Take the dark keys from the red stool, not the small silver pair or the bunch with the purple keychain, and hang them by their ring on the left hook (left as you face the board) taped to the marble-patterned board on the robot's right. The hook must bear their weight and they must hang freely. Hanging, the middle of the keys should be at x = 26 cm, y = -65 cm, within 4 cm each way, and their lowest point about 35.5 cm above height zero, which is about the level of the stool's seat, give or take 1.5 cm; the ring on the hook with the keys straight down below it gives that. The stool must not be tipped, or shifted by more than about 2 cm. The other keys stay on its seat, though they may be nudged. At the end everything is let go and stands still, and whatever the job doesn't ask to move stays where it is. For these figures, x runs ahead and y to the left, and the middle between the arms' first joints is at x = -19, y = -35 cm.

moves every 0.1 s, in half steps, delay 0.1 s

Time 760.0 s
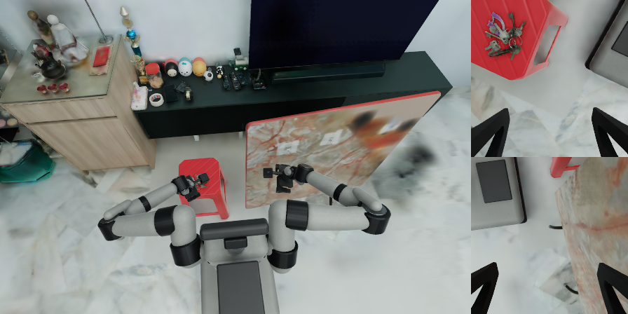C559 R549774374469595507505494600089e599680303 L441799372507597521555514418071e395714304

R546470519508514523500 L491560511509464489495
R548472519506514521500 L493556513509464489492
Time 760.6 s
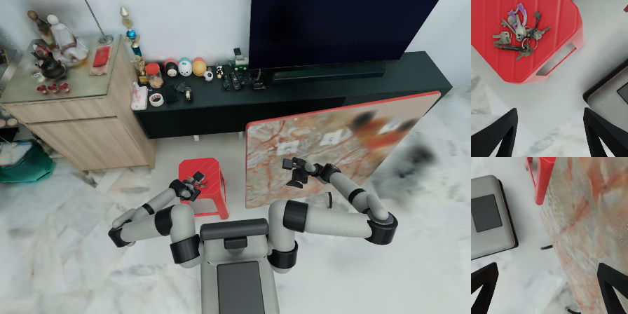C559 R562764380448583519520490597089e598674296 L438815379507593536584514447056e397731302

R543478508504510522500 L492556515511464491495
R541476510504510522500 L492556515511464489492
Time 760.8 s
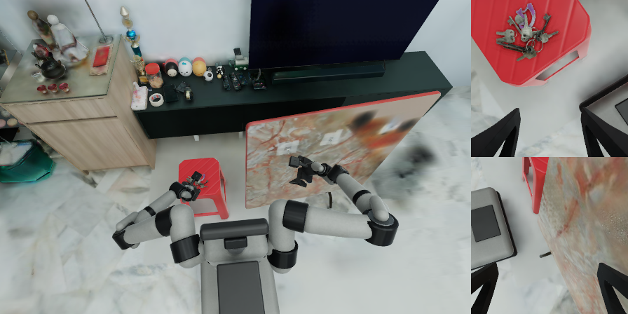C559 R566761382442578523524490597089e598674295 L437819382505591541590514459051e400739299

R541476510504510522500 L495562508509464487495
R541474512506510523500 L503570494505464488493e583628438
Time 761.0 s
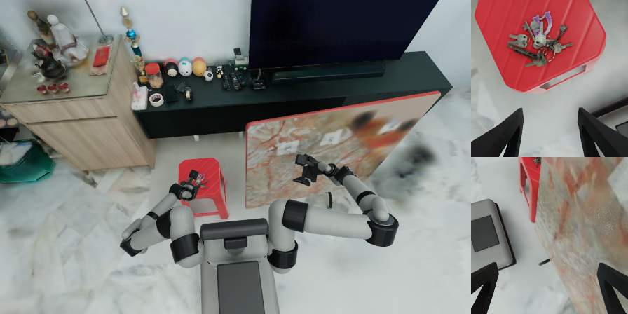C559 R570759383437573526528491595089e598674295 L434823386502588547595513473046e405751294

R543476510504512522500 L508566499505464486495e591608451
R543476510504512522500 L505562507507464487492
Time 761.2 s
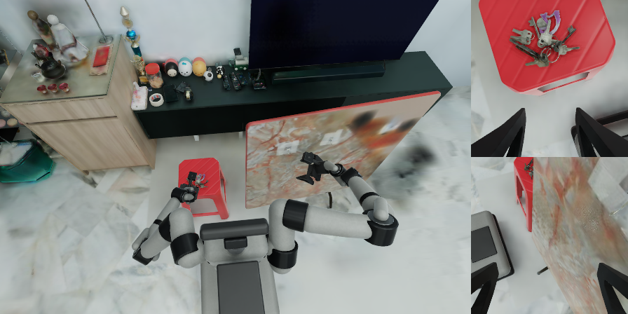C559 R574756384432567530533492594089e598674296 L435829386499587550599509486041e413761290

R541474510506510523500 L499558512509464487495
R541476510506510525500 L496554516511464487492
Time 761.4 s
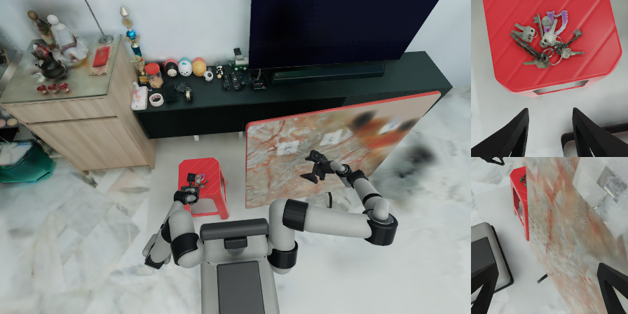C559 R578753386428560534538493592089e598675296 L435834388497585552600505498036e422768287

R541476510504510524500 L492552517511464489495
R539476512504508522500 L492558519511464491492e588542505
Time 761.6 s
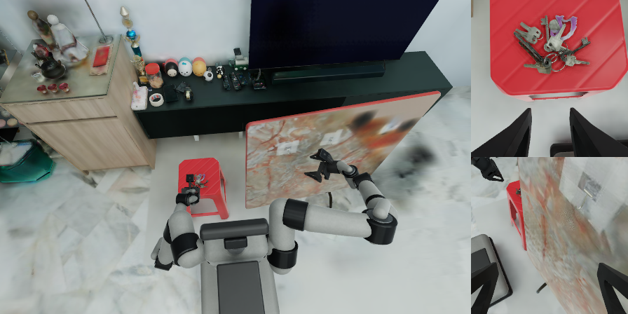C559 R583750387424553538542495591089e598676297 L433839390493583556599501511031e430773287

R537474512506508523500 L494560523511464491494e589534515
R533480509504508521500 L500558524507476491500
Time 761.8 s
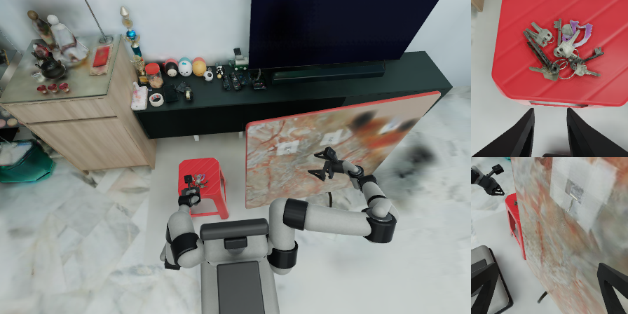C559 R586746388422546542545497589089e599677298 L431845393487581558597498524025e438776289

R525488507503506514500 L501546526505490494500
R518490506503504510500 L493530527502496498500
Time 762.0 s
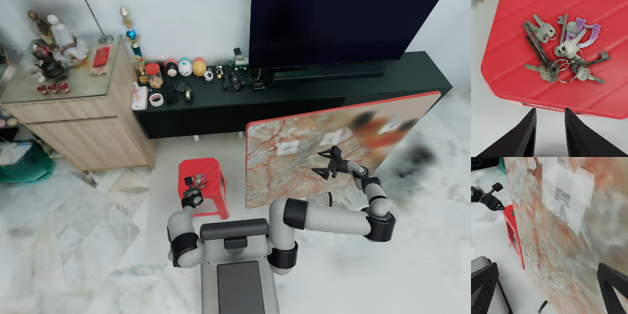C559 R589745389420541544548499588089e599677299 L433852393487581557596495529025e442777291

R514492505503504508500 L491514527504496500500e540506526
R508498501 L494510523e546508523
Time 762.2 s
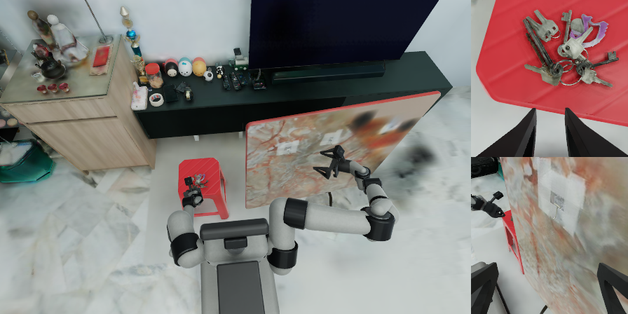C559 R591744390420538546549500587089e599678299 L430853397486580559595495530025e445778294

L505518515
L506524505
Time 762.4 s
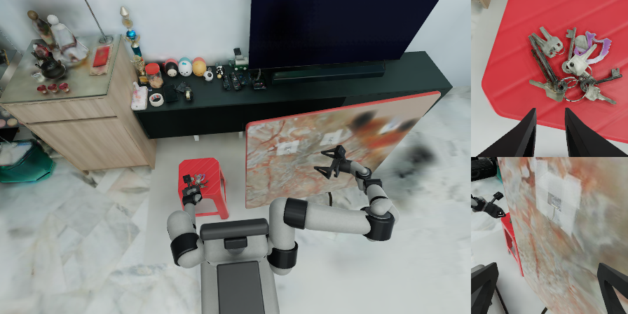C559 R591744390420538546550500587089e599678299 L431855398486580558595494531025e448778296

L499514510
L496502518e522500516
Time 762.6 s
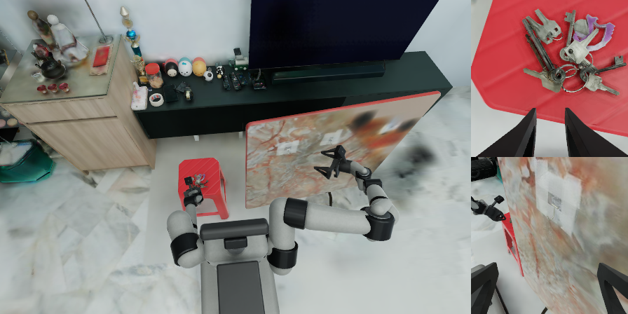C559 R591744389420538546549500587089e599678299 L431857398486581558595494531025e449778297

L496502516e529502515
L503508508
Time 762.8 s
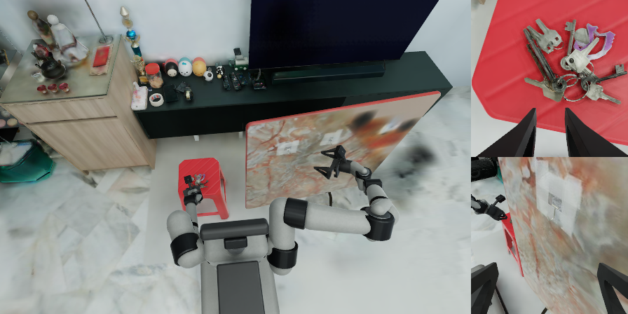C559 R591744389420538546549500587089e599678300 L430856400485579559595495531025e451778299

L506514505
L496510504
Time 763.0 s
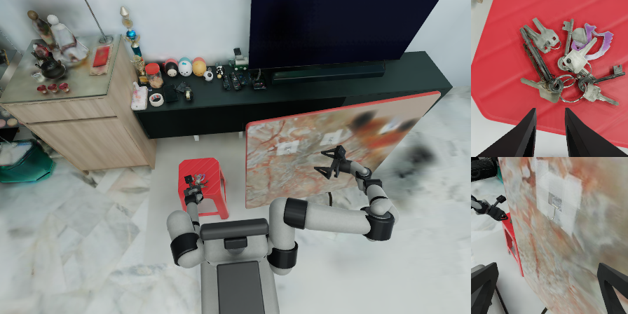C559 R591744389420538546549500587089e599678300 L431859399486581558595494531025e452778300

L493498509
L497496510e512500505
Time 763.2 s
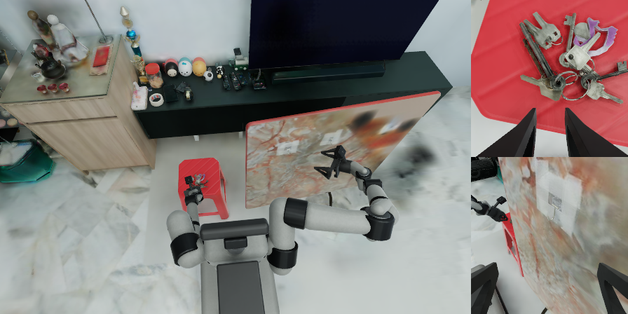C559 R591744389420538546549500587089e599678300 L431859400486580558595494531025e452778301

L497498506e512500503
hold
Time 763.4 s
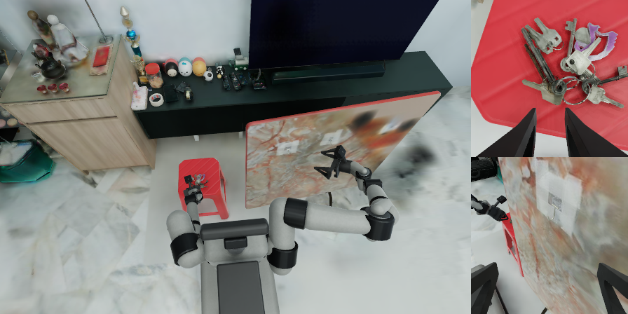C559 R591744389420538546549500587089e599678300 L430858401486580558595495531025e453778301

hold
hold
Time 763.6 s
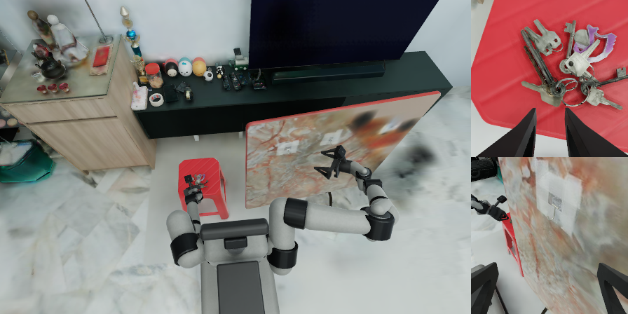C559 R591744389420538546549500587089e599678300 L430858401486580559595495531025e453778302

hold
L503516510
L504526519
L504518519
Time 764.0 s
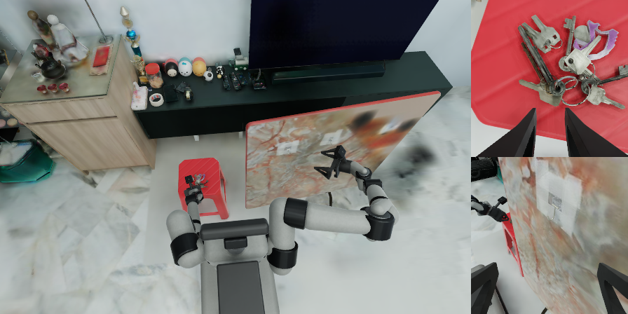C559 R591744389420538546549500587089e599678300 L431861401486581558595495530025e453777303

L500506524502502500500
L500510524
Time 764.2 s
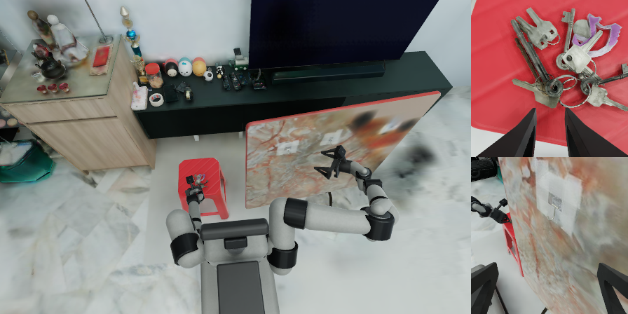C559 R591744389420538546549500587089e599678300 L432863403487580558595494530025e453776307

L498512518e511488533
L501506514e514492524
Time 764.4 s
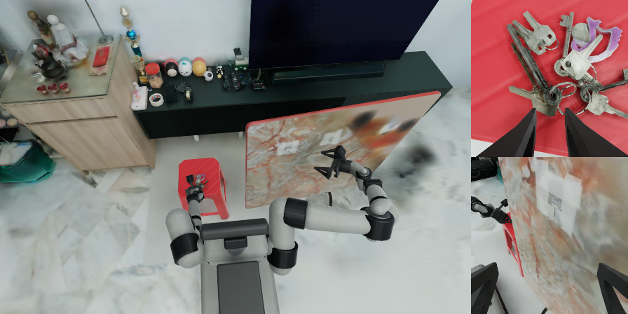C559 R591744389420538546549500587089e599678300 L431865404487581557595495529025e454775310

L504504517
L503506514
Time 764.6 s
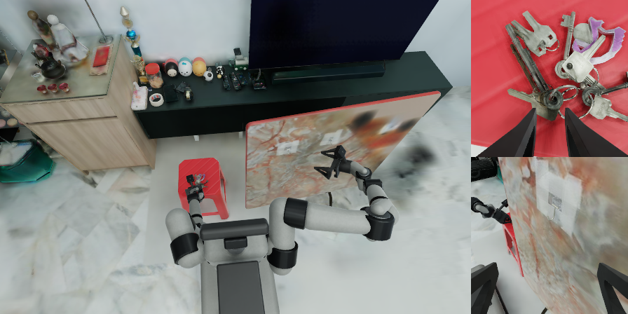C559 R591744389420538546549500587089e599678300 L432866405487581558595494529025e454774313

L497504512
L495502512
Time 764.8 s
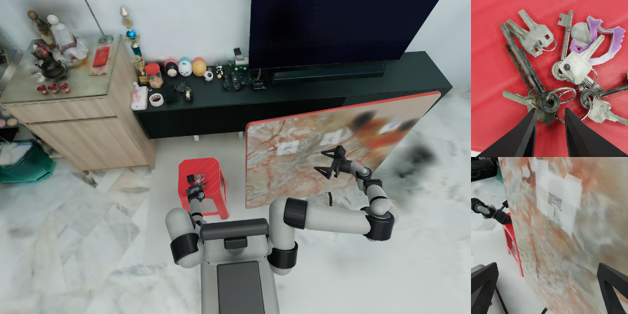C559 R591744389420538546549500587089e599678300 L432867405487581558595494529025e454772315

L497502514
L497504514
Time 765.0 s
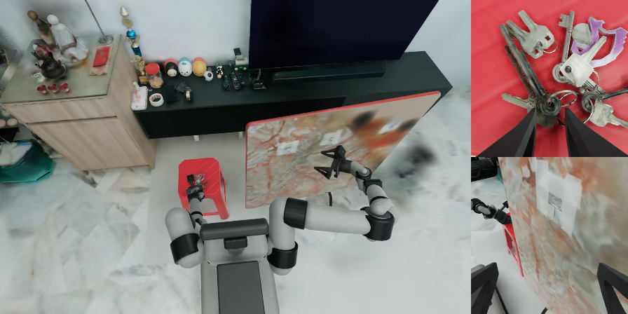C559 R591744389420538546549500587089e599678300 L431868406487580558595495530025e453771317

L501502510
L504500504
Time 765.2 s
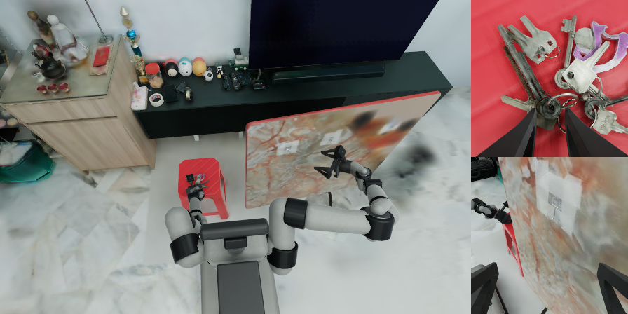C559 R591744389420538546549500587089e599678300 L431868408487580558595495529025e453770320

hold
L500500498500500500495
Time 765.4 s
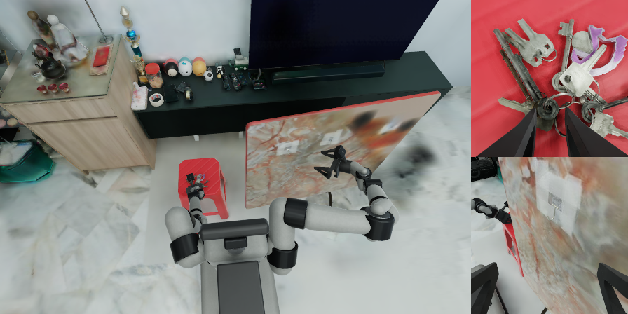C559 R591744389420538546549500587089e599678300 L431868408487580558595494529025e453769320

L500500498500500500495
L500502498500500500492
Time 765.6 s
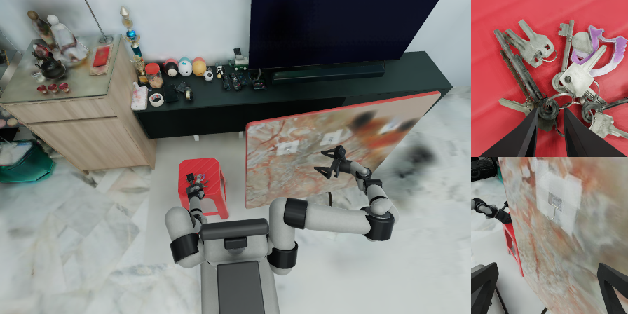C559 R591744389420538546549500587089e599678300 L431867408486580559595494529020e453769320

L500504496500500500492
L500500498500500500493
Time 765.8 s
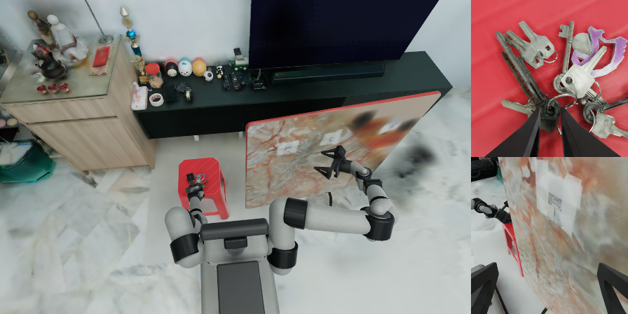C559 R591744389420538546549500587089e599678300 L431867408487580559595494529018e453769320

L500500498500500500495
L500502498500500500495
